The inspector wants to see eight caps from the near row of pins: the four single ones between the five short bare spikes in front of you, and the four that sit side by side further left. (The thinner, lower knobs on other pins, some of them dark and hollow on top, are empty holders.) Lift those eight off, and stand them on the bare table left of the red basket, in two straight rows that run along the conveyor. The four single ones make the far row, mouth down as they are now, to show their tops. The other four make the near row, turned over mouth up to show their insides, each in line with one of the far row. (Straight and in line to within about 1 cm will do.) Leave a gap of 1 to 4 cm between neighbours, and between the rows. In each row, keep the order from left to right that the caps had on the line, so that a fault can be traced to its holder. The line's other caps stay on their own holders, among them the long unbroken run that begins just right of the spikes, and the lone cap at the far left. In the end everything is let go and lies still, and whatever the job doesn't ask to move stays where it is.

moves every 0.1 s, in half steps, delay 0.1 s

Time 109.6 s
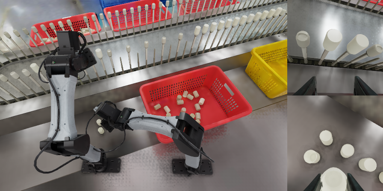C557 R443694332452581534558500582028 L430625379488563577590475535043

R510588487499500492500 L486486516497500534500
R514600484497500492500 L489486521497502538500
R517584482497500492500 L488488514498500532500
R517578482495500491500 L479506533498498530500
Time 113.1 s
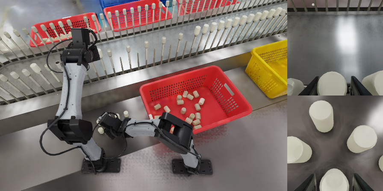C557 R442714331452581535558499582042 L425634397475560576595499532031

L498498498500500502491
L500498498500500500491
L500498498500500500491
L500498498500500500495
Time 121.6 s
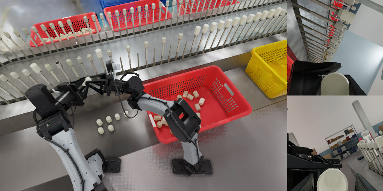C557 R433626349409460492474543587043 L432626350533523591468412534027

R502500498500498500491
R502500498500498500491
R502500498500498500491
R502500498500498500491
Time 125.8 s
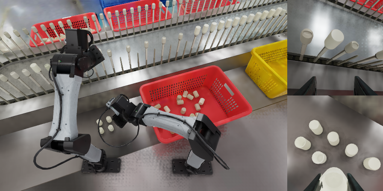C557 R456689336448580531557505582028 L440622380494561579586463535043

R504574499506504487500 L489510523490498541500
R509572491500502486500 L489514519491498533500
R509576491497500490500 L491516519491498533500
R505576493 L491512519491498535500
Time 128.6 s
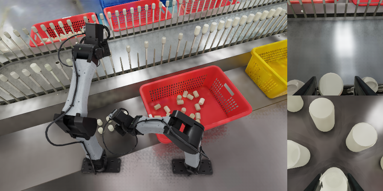C557 R455715336453581534558499581027 L438630400477557579595498530043

L490536503490494501500
L492534503490494501500
L492536503490494501500
L490534503490494501500
L492536503490494501500
L490534503490494501500
L492534503490494501500
L492534503490494501500
L492534503492494501500
L492534503492494501500
L490536503490494501500
L490536503490494501500
L492534503492494501500
L490534503490494501500
L492534503490494501500
L492534503490494501500
L490536503492494501500
L490536503492494501500
L490536503490494501500
L490532501492494501500
L490532501492494501500
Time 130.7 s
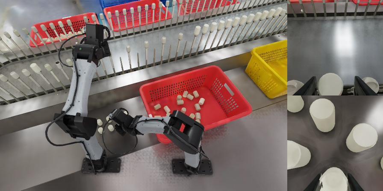C557 R455715336453581534558499581028 L438630401477557579595498530043

L490532501492494501500
L490532501492494501500
L490532501492494501500
L490532501492494501500
L490532501492494501500
L490524501492494499500
L492514501496496499500
L494512501
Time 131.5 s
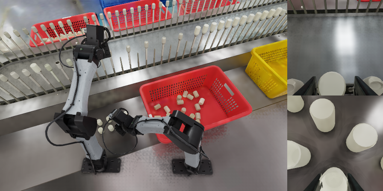C557 R455715336453581534558499581028 L437633401476559577595498531043

L496510501
L498510502
L498508502
L498508502
L498508502
L498508502
L498508502
L498508502
L498506502
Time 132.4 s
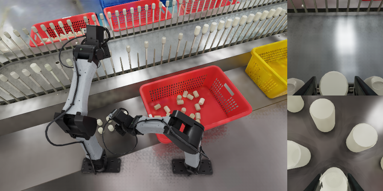C557 R455715336453581534558499581028 L437634401476560576595499531043

L498504502
L498504502
L498504502
L498504502
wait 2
R498500500500500502515 L500502502500498502495
R498500500500500502515 L500502502500498502495
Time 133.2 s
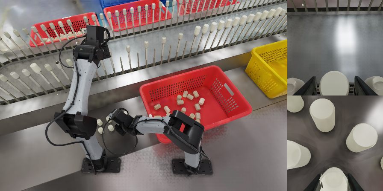C557 R455715336453581534558499581033 L436634401475560576595499532041

R500500500500500502508 L500500500500498500491
L500500500500500500491
L502498500500500500491
L502498500500500500491
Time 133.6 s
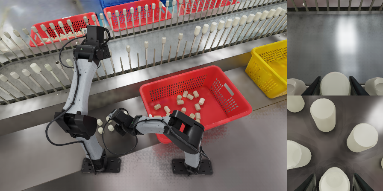C557 R455715336453581534558500582042 L436635401475560576595499532028

L502498500500500500491
L502498500500500500491
L502498500500500500495
R502504498 L502498500500500500495
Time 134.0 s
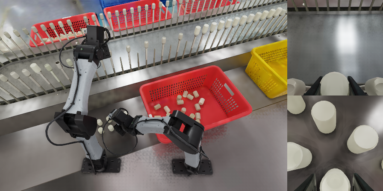C557 R454715336452581534558500582042 L436635401475560576595499532027

R500482498501500504500 L502498500500500500495
R500462500505500509500 L502498500500500500506
R498442502506500513500 L502478500504500503500
R498434502508500513500 L502458500508500503500
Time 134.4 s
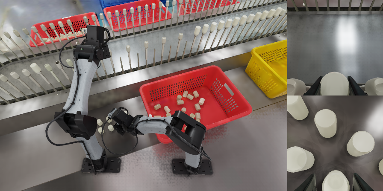C557 R453709337448577536558501582042 L436635401474561575595499533027

R504428499505500509500 L501438490514500504500
R510422497503500506500 L502418482521500507500
R510410499503500506500 L505418464524498501500
R506398503503500508500 L509422447525498495500
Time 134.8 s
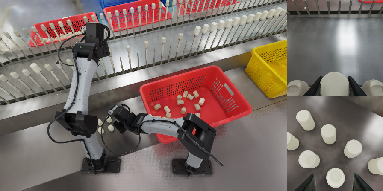C557 R455698335445575537558501582042 L436630401473558577594500533027

R503414505503500506500 L510426441525498491500
R503416508502496514524 L506444438521496477500
R503418508499494520524 L504468444515496466500
R503436508498492516511 L505486460509498467500
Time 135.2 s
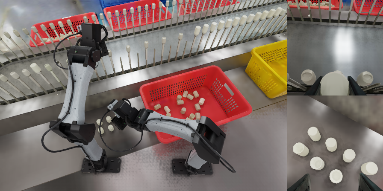C557 R456684336440571537557505582065 L437622393475552581593489536027

R495442507497488522500 L507494461507498461500
R491450507496486526500 L504498454508498455500
R489452509496484532500 L504494444509498447500
R494456503493482533500 L506486442512498441500
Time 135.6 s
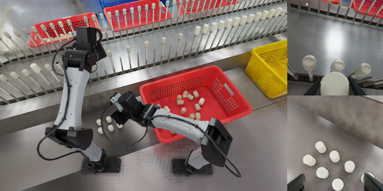C557 R454673339428560535552514584065 L435625388481556581587472540027

R496470499492480531500 L512482443514498439500
R497480495490478529500 L514488445512498439500
R497482495488478529500 L516492446510500441500
R497480494488478531500 L515494448510500441500
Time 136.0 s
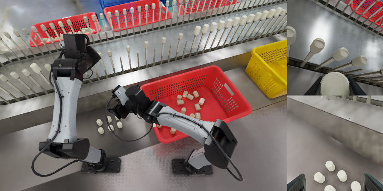C557 R453664342414543529541523588065 L434625381492556582573447543027

R497476494486478530500 L517492448512500441500
R497476494484478530500 L520492446512500439500
R497476494484478530500 L520492444510502439500
R497484495482478530500 L520492444510502439500
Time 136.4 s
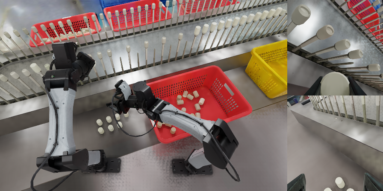C557 R452654344405523521527529592065 L432625374503553584553427544027

R494492497480478528500 L521492446510502441500
R492502501476478525500 L523494447510502441500
R491512505475478523500 L524488443512504441500
R491516509473478521500 L527484437514504443500
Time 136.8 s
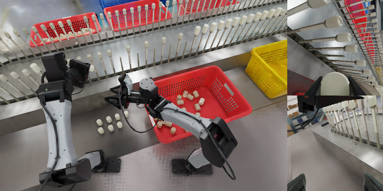C557 R451643345401499511510532594065 L431626367513547587528414543027

R490514511471478520500 L529478433516506446500
R490514513471478520500 L532478432517506448500
R490514515471480518500 L533480436515508450500
R487514518471480518500 L535486438513508449500
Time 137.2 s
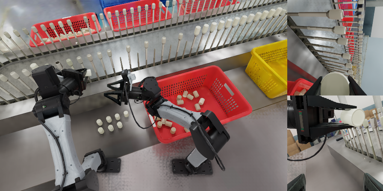C557 R451637345402480500493534594065 L431624357520536591504407536027

R487506522473482519500 L534488440513510451500
R486500526475482519500 L534490440513510451500
R472484528477484519500 L521510467503510452500
R458476527479486517500 L507530493493510451500
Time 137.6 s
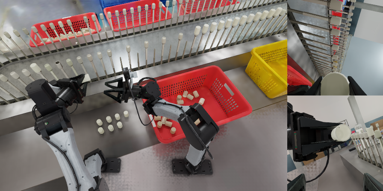C557 R450632346407465492479535591065 L432622349525524594482406529027

R442482522481490509500 L505530505491510462500
R439490516483496504500 L510518501495510477500
R438498512486500500500 L517500494501510490500
R449504515488502498500 L517494490505508497500
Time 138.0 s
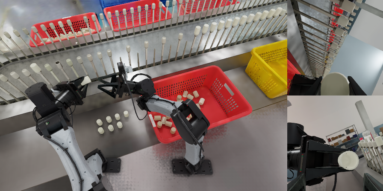C557 R443626347409460488473537589065 L431627351530526592468412535027

R455510518490504499500 L516494490506508499500
R459514519492506499500 L513494492506508499500
R459514517494506499500 L513496492506508499500
R463516517494506499500 L513498492504506499500
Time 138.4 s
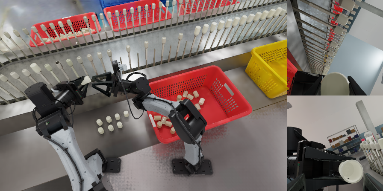C557 R439624347409460489472538588065 L431626351530525592468412535027

R465516517492504497500 L514498490504506501500
R465518517490504497500 L514498490504506501500
R463518517488502496500 L514498490504506501500
R466520515488502496500 L514498490504506501500
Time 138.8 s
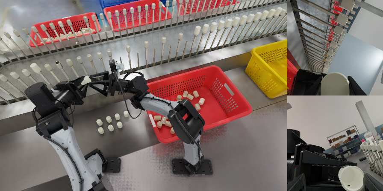C557 R437623347409459489473538588065 L431626351530525592467412535027

R468524514488502496500 L514498490504506501500
R470526510490500497500 L516498490504508501500
R472528510491500495500 L516498490504508501500
R473528508491500495500 L515498492504508501500
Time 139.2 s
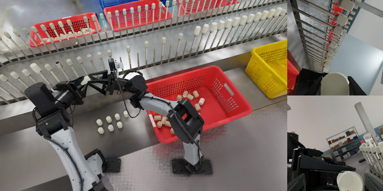C557 R436622348409459490473539588065 L431626351530525592467412534027

R473528508491500495500 L515498492504508501500
R473528508493500495500 L515498492504508501500
R475528509493500495500 L515498492504508501500
R475528509493500495500 L515498492504508501500
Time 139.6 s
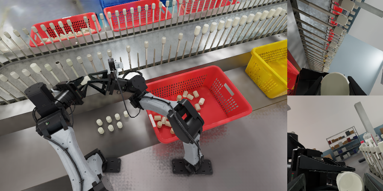C557 R436622348409459491473539588065 L431626351530525592467412535027

R475528507492500497500 L513496492504506501500
R477528509492500497500 L507498495
R476528511491500495500
R478528513492502497500
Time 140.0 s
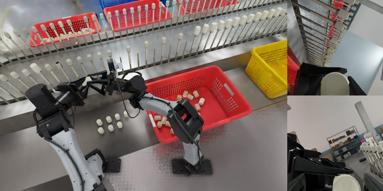C557 R436622347409459490473539588065 L433626350533524591468412534027

R478526513492502497500
R478528513492502497500
R478526513492502497500
R478528513492500497500
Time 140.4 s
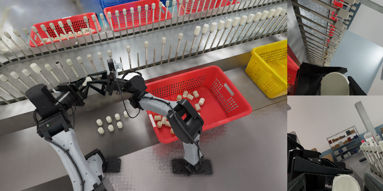C557 R436623347409459490473540588065 L433626349533523591468412534027

R478526513492502497500
R478526513492502497500
R480524511492502497500
R480524511492502497500
R480524511492502497500
R480524511492502497500
R480524511492502497500
R480524511492502497500
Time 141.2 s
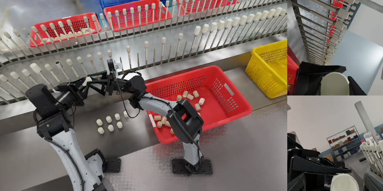C557 R435623347409459490473540588065 L433626350533523592468411534027

R482522512492502497500
R488514511
R495504507
R497498504
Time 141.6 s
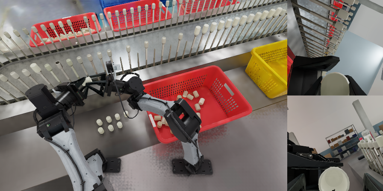C557 R433626349409460492474543587065 L432626350532523592468411534027

hold
hold
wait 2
R498502502
R498504502
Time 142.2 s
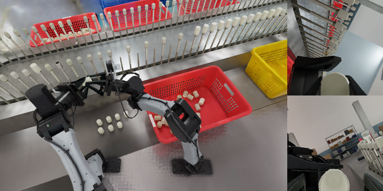C557 R433626349409460492474543587065 L432626350532523592468411534027

R498504502
R498502502
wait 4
R498504500500498500495
R500502500500498500495
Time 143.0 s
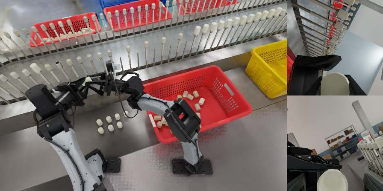C557 R433626349409460492474543587063 L432626350532523592468411534027

R500502500500498500491
R502498498500498500491
R502498498500498500491
R502498498502500500491
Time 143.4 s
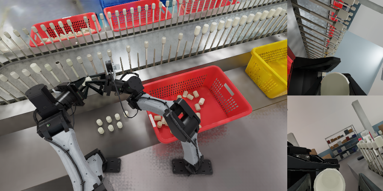C557 R433626349408460492474543586050 L432626350532523592468411534027

R502498498502500500491
R503498496502498500491
R502498498500498500491
R502498498500500500491
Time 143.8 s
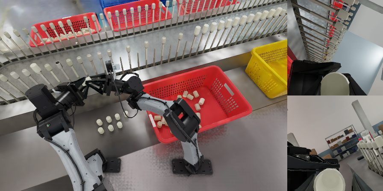C557 R433626349408460492474543586036 L432626350532523592468411534027

R503498496502500500491
R502498498502500500491
R504498501502500500491 L504498501
R504498501500500500491 L504496499
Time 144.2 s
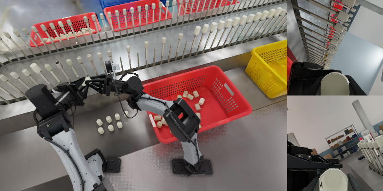C557 R432626349409460492474543586028 L432627350531524592468412534027

R504498501500500500495 L502496498
R504498501502500500495 L502496500
R504498501502500500495 L505484497505504505500
R504498501502500500506 L507472495509504509500
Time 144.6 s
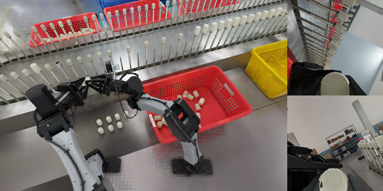C557 R432626349409460492474543586028 L432626350531524592468411534027

R504498501 L509460493514506514521
R504498501 L509448491517506521521
R533504509500500498500 L488444484519506523511
R561510514501502496500 L465450479517504525500
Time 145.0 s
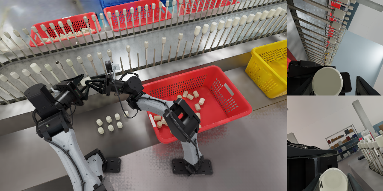C557 R432626349409460492473542587028 L432623349532522592474409531047

R557514510 L466458485513504520500
R557532510496508483500 L454448496517504526500
R549542497493512475500 L448444499517508526500
R545524484499512478500 L449454501513508522500
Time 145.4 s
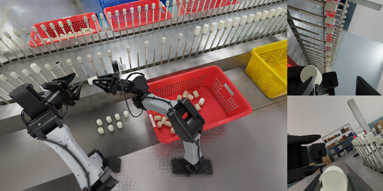C557 R439634353405469498482552584028 L423618347528521594480406527048

R544508476507518479500 L458488508503508505500
R543518480508524473500 L471512508495508489500
R542532486508528469500 L473528508491504477500
R542532490510530469500 L469530508489502474500
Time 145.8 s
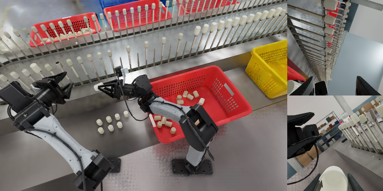C557 R444640350401488507499558582028 L415622349530524592476408531048

R540536491511532467500 L479520505493502479500
R536538487511532465500 L492506503497502490500
R534538487511530465500 L502494498
R536538489509530465500 L502494498
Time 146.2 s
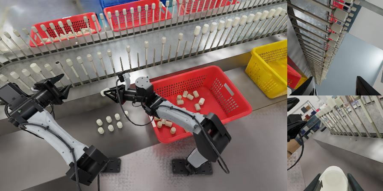C557 R449649348403511521524557579028 L412625351532525591469412535048

R535542493507532463500 L502494498
R537544493507532463500 L502494498
R537540497507532463500 L502494498
R538536499507532463500 L502494498
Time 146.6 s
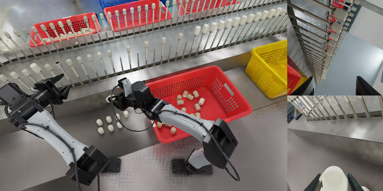C557 R453660346412535533548551572028 L412625351532525591469412535048

R536530499507532465500 L502494498
R534518501509532467500 L502496498
R534510505508532469500 L500496500
R533512507507532467500
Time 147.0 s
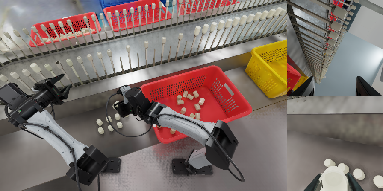C557 R459671343429557543568537563028 L412625350533524591468412535048

R533518507505534466500
R529530506503534466500
R529540506501534466500
R529542506499536464500
